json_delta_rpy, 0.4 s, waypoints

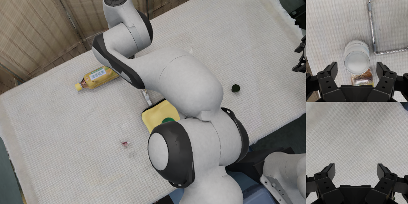R 343 -474 156, 0 0 -100, -75 67 0, 72. L 677 86 114, -1 0 -100, -99 11 1, 66. Camera 233 195 1018, 23 -12 -97, -44 -90 0

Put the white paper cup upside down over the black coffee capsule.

{"right": {"position": {"x": -0.1, "y": 0.0, "z": 0.1}, "rotation": {"roll": 0.0, "pitch": 0.1, "yaw": 0.1}}, "left": {"position": {"x": 0.9, "y": -0.2, "z": -18.9}, "rotation": {"roll": -0.1, "pitch": 0.0, "yaw": 0.0}}}
